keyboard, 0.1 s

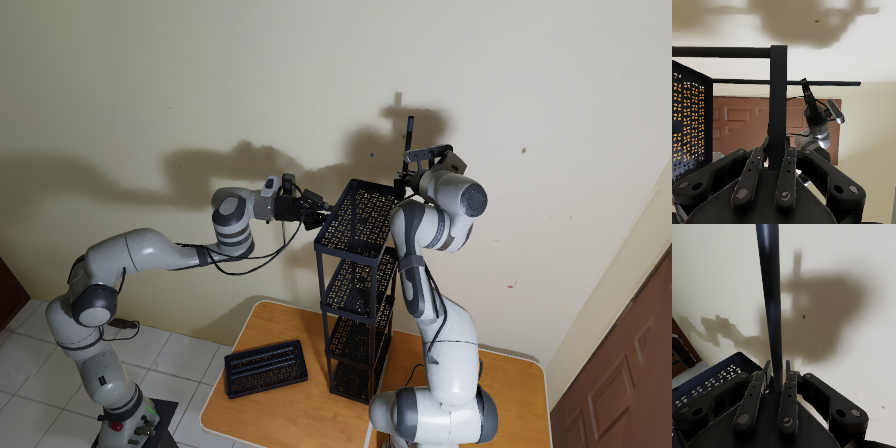R 192 700 1015, -26 40 88, 96 0 28, 26. L -11 775 934, 98 -2 -18, -2 -100 0, 28. Camera 1545, 0 66 75, 100 1 0

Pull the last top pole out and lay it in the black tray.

R> r1 x26 L> f3 x28
